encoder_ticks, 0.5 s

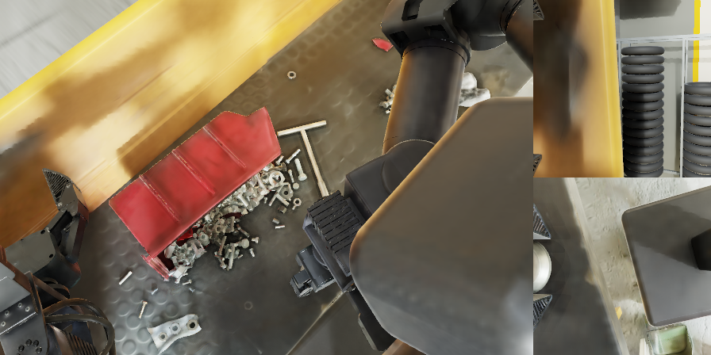R joints -77 -30 118 -146 35 45 81, 166 -32 35, 2 1 -100, 24 97 1, 48. L joints 2 9 13 -157 22 75 -1, 485 225 270, 95 -16 -28, -16 -99 2, 103. Camera 117 129 789, 29 -27 -92, -67 -74 0
1172,1702,3395,388,2441,2556,2975,48,2066,2154,2194,263,2302,2902,2033,103

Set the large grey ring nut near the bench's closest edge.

1186,1696,3428,398,2462,2555,2955,5,2066,2154,2194,263,2302,2902,2033,103
